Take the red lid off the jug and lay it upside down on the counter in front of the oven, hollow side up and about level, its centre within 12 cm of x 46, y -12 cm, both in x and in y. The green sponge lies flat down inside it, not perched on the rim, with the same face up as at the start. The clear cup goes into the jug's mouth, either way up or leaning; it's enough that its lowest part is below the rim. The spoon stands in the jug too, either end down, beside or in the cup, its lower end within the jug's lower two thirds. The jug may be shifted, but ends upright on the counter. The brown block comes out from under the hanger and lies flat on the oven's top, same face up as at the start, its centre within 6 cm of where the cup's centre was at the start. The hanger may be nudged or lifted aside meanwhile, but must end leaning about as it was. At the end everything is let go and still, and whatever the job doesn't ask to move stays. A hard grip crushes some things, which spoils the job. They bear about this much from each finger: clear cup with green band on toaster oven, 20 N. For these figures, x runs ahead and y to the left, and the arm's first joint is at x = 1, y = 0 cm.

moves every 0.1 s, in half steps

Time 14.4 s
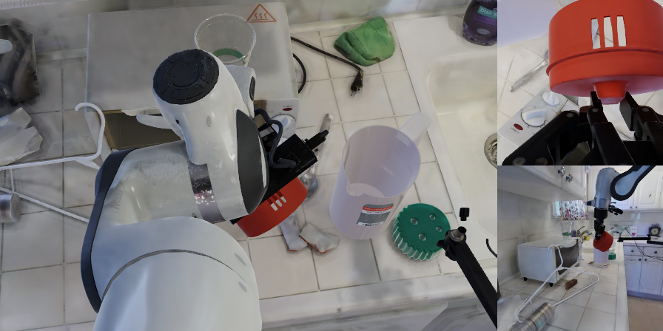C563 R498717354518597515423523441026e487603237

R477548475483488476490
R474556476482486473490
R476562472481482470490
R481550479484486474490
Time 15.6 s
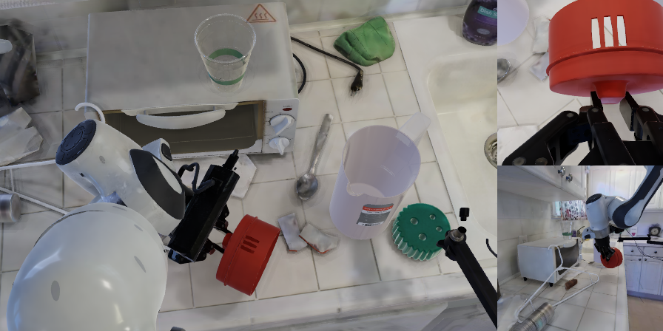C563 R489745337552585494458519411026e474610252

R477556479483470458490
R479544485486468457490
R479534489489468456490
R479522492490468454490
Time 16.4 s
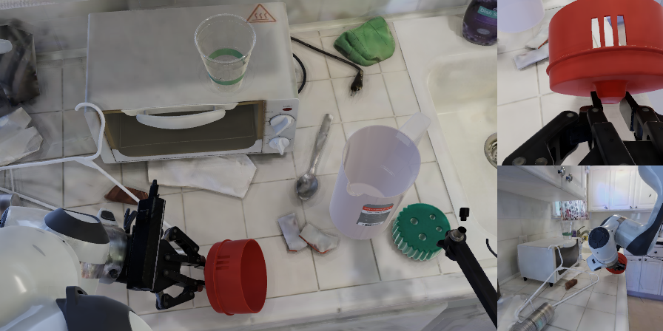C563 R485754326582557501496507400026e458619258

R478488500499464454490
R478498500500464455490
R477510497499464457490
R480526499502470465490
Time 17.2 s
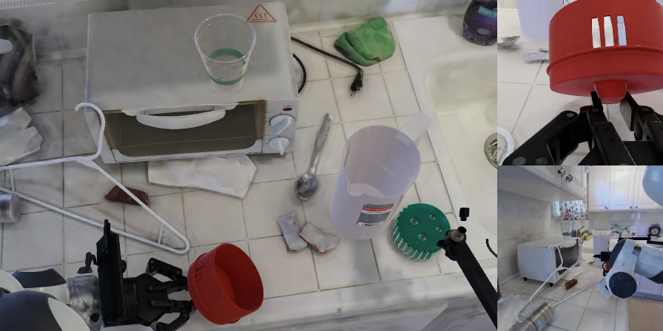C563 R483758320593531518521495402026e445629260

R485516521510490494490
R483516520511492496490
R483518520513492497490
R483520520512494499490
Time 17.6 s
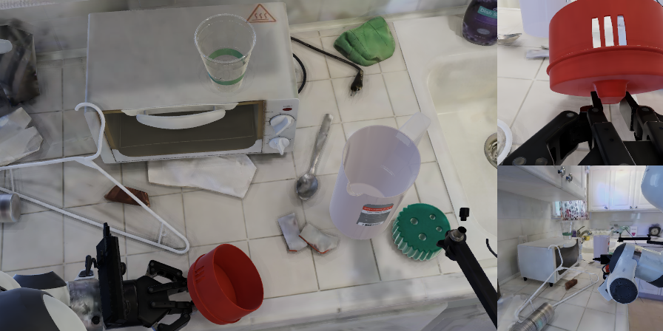C563 R483760321594530520522494403026e443632261

R484518519512494499490
R484514519512494499490
R482510518512494499490
R482508518511494501490
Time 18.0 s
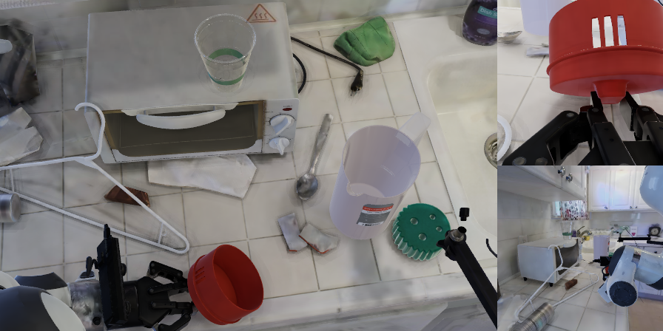C563 R483762321594529520522494403026e443633262

R483504516511494501490
R483504516511494501490
R486504513509496500490
R494504508507498499490
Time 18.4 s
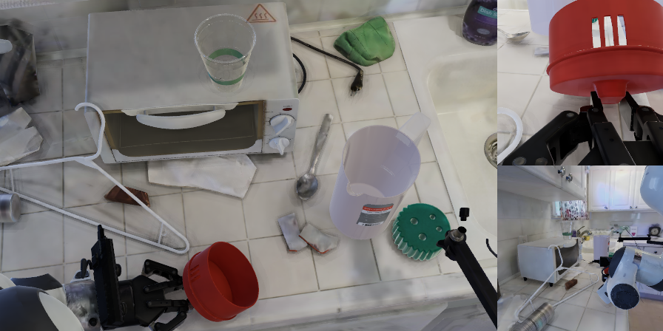C563 R481762323593528523525498403026e442634262

R499504506
R503502504
R504502502
hold
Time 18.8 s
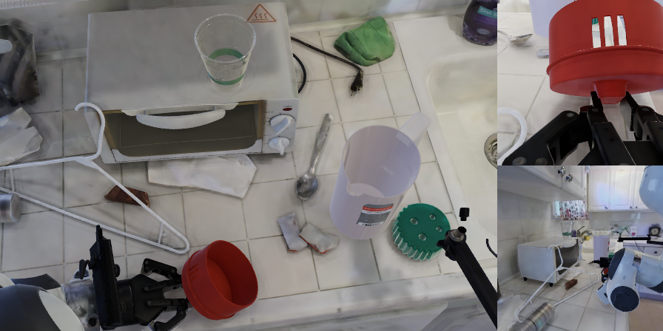C563 R481762323593527524525499403026e442634263

hold
hold
R499502497499500502516
R499502497499500502516
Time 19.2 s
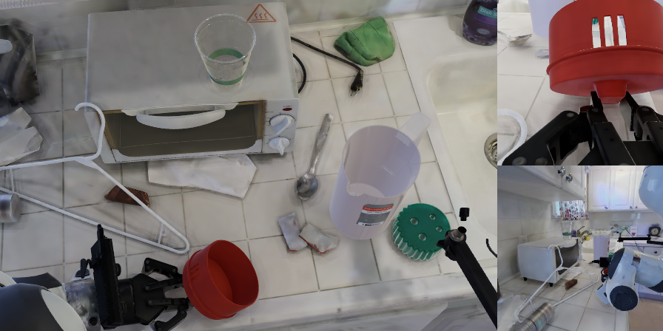C563 R481762323593527523525499403030e442634263

R499502497499500502516
R499500497499500502508
hold
hold
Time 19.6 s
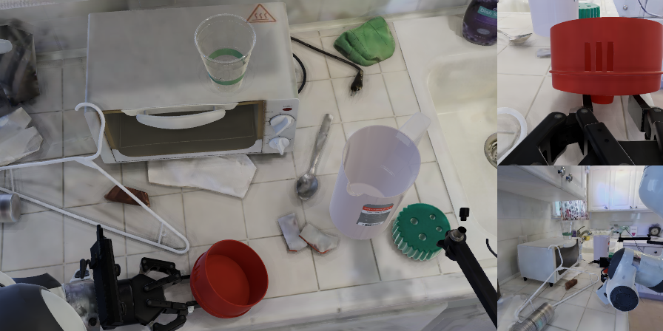C563 R481762323593527524525499403042e442635263

hold
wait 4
R486502493
R470504489
R454506485
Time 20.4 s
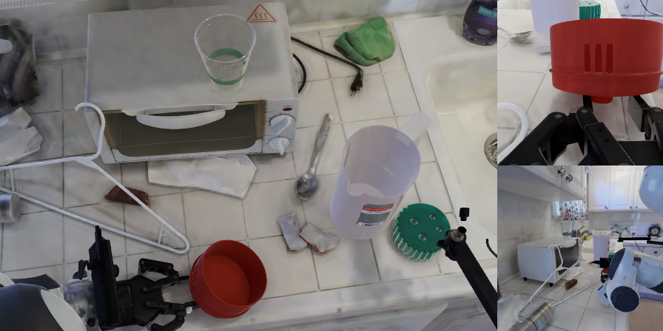C563 R479763323593529524525499403042e442635263

R446506484
R446502484
R460498486
R468498488501502494500
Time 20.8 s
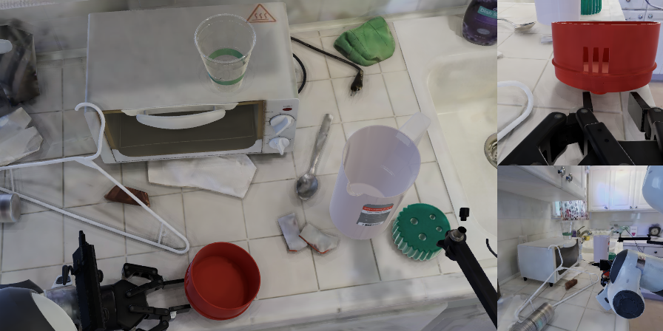C563 R473764321592531525526499404042e441635262

R473498491501504494500
R474498489501504494500
R473498491501504494500
R473500491499504493500
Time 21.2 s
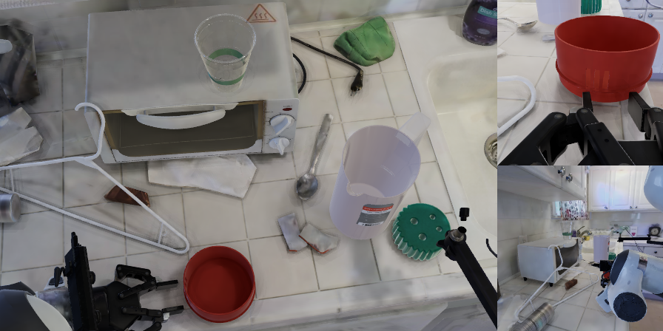C563 R470764321592531525526500404042e440635261

R471500490499504493500
R476500490499504493500
R479502492499504493500
R486502493499504493500
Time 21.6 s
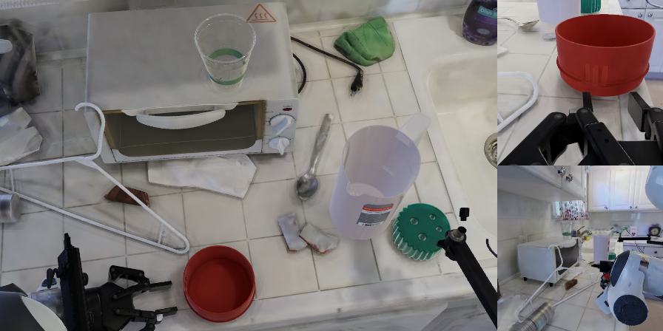C563 R467763320592531525526500404042e439635261

R490502493499504493500
R492502494499504493500
R492500494499504493500
R493502496498502495500
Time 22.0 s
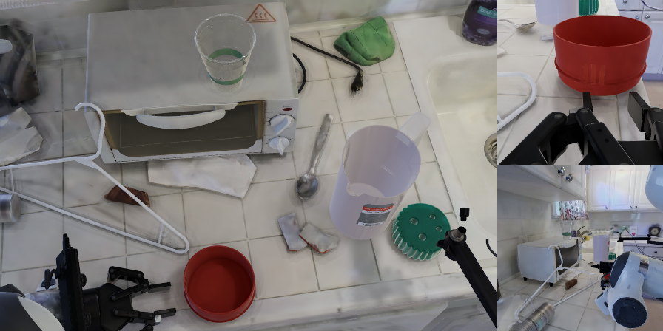C563 R467763319593529524525500403042e438636261

R494502499
hold
hold
R504498502
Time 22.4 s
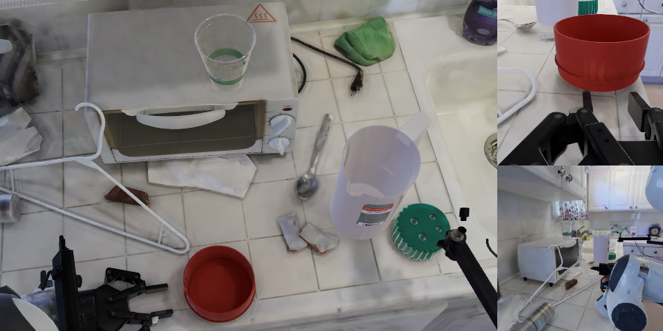C563 R466764319593528524525499403042e437637261

R504498502
R504498500
R504498500
hold
hold
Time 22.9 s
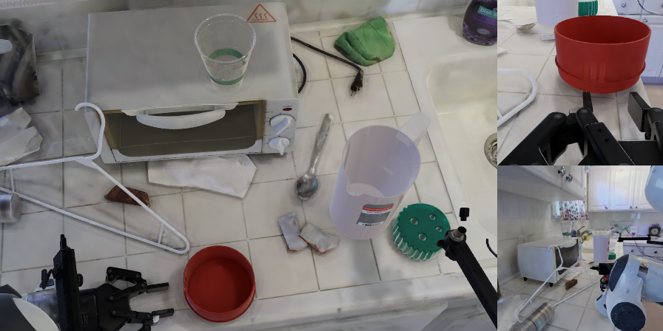C563 R466764319593528523525499403042e437637260

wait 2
R493468501
R485436503
R496402525499498502514
R509376545498498504514
R531388558497496505511
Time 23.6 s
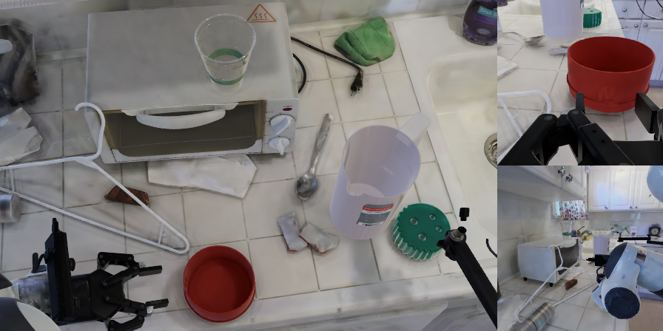C563 R465753324593528523525498403056e441632258

R552410565497494505500
R564434568497492505500
R570464569497486505500
R572484570496482507500
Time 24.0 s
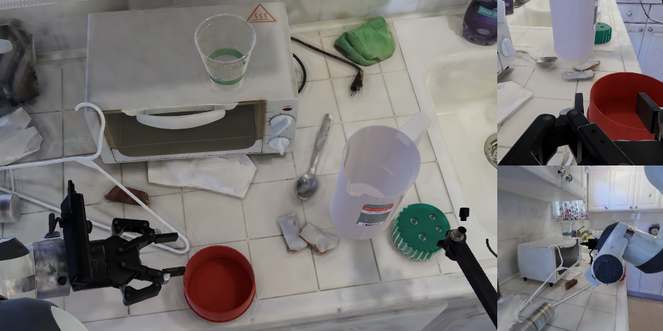C563 R474743334592530524526498403056e448625257

R572494570495478509500
R570504569495476511500
R571508568495474511500
R569512567495474511500
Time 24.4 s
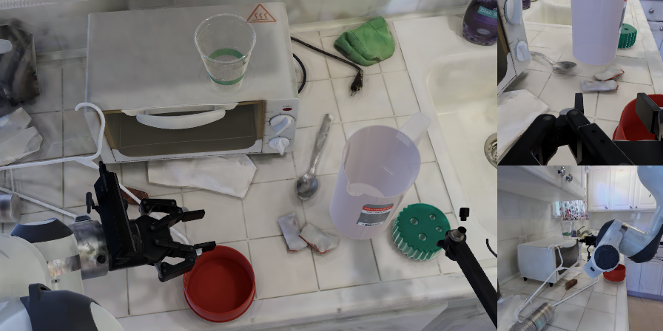C563 R485744345589534532535497406056e454623260

R569516562494474512500
R568518559494474512500
R568520559493472514500
R570520556492472516500
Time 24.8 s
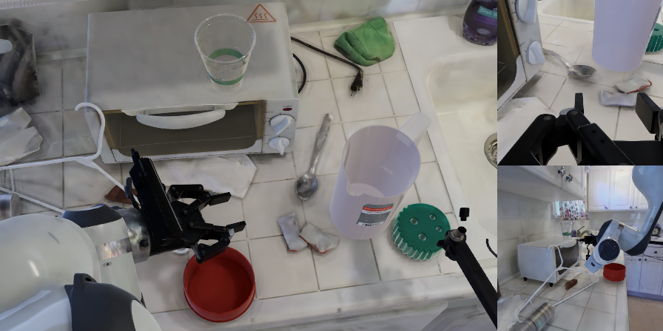C563 R496747355583539540545496411056e459622263

R575520551491472518500
R575518547491472518500
R578520542490472520500
R576522536490472520500
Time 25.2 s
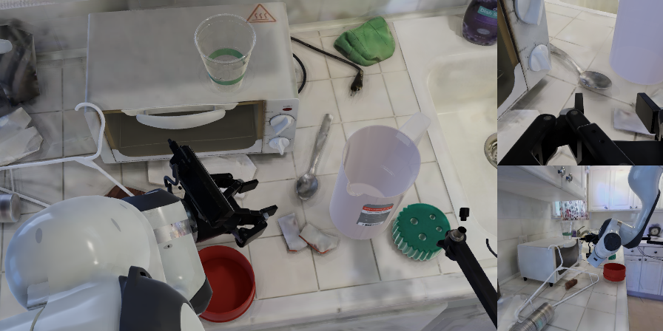C563 R508750363574548548556495418056e467622266

R570522531492476521500
R548516524495482518500
R532522525497488514500
R518528527499490511500
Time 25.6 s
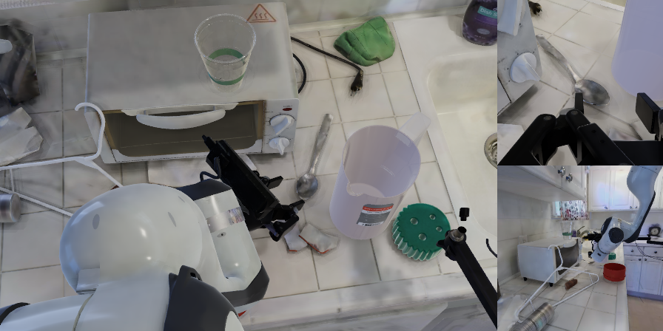C563 R518752366567554551563496422056e473621268

R511534528501492507500
R511538528501492507500
R510540525502494505500
R510536525502494505500
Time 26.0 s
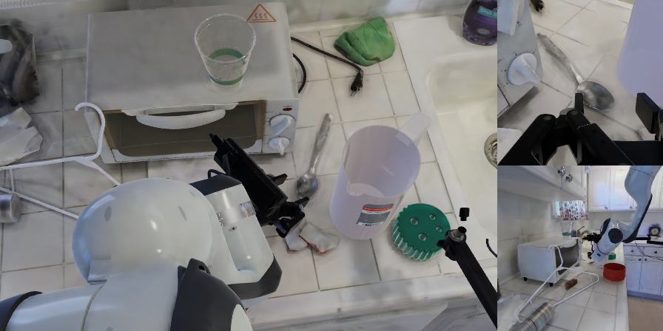C563 R520755368565555552564496423056e474624270

R509534522502494505500
R507532522501494507500
R508530520501496507500
R509528518501496507500
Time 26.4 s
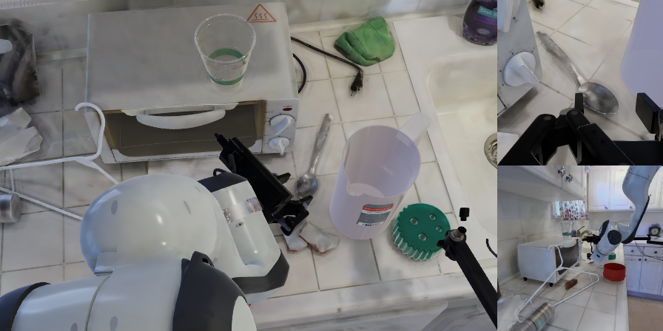C563 R522757370564556552565496424056e474626272

R505524516502496505500
R501522512502496505500
R497518510502496505500
R494518508502496505500
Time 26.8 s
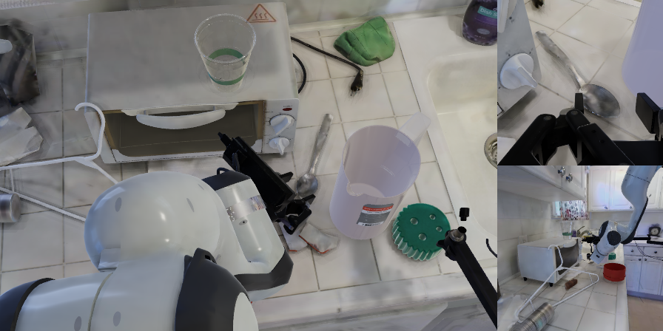C563 R523758371564556552565496424056e474627274

R495516506502496505500
R495516506502496505500
R497514505
R498510504
